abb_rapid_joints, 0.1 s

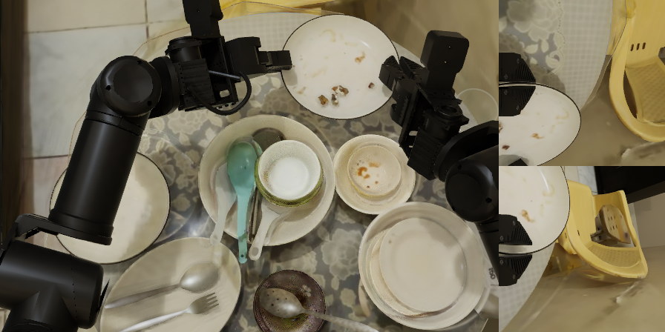R joints -38 -26 33 -83 -63 42 -30, 681 -164 112, 76 13 -64, 9 -99 -9, 12. L joints -49 8 -15 -57 79 58 34, 665 31 105, 46 -47 -75, 8 -82 56, 5. Camera 203 25 954, 30 4 -95, 13 -99 0
T_ROB_R: MoveAbsJ [-38.3,-26.4,32.8,-82.8,-63.1,42.4,-30.4], vmax, fine, tool0;
T_ROB_R: g_MoveTo 12.3;
T_ROB_L: MoveAbsJ [-49.0,8.0,-14.9,-57.0,79.5,58.5,34.4], vmax, fine, tool0;
T_ROB_L: g_MoveTo 4.7;

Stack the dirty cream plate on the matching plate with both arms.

T_ROB_R: MoveAbsJ [-39.0,-25.9,34.0,-84.9,-63.3,44.1,-30.5], vmax, fine, tool0;
T_ROB_R: g_MoveTo 0.0;
T_ROB_L: MoveAbsJ [-43.0,9.3,-10.1,-67.4,84.7,59.4,43.0], vmax, fine, tool0;
T_ROB_L: g_MoveTo 0.0;
